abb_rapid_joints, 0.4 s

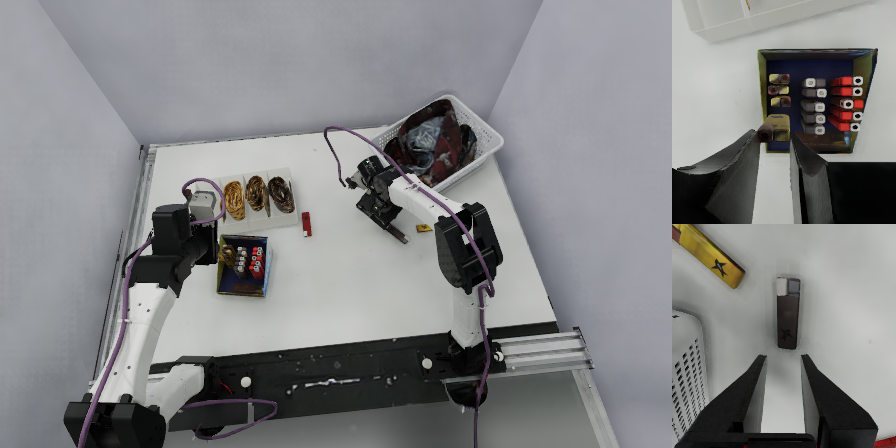R joints 23 114 87 -47 7 -22, 386 -181 57, 29 -2 -96, -66 72 -22, 32. L joints -7 62 54 -38 2 2, 288 269 180, 69 -12 -71, -16 -99 0, 23. Camera -128 -1 987, 48 -3 -87, -9 -100 -2
T_ROB_R: MoveAbsJ [22.9,114.1,86.6,-47.2,7.4,-21.6], vmax, fine, tool0;
T_ROB_R: g_MoveTo 32.0;
T_ROB_L: MoveAbsJ [-6.7,61.7,54.3,-38.1,2.1,2.1], vmax, fine, tool0;
T_ROB_L: g_MoveTo 22.6;

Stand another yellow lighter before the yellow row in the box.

T_ROB_R: MoveAbsJ [22.8,114.2,86.1,-47.4,8.0,-21.7], vmax, fine, tool0;
T_ROB_R: g_MoveTo 32.7;
T_ROB_L: MoveAbsJ [-6.7,61.7,54.4,-38.6,2.6,2.2], vmax, fine, tool0;
T_ROB_L: g_MoveTo 11.2;
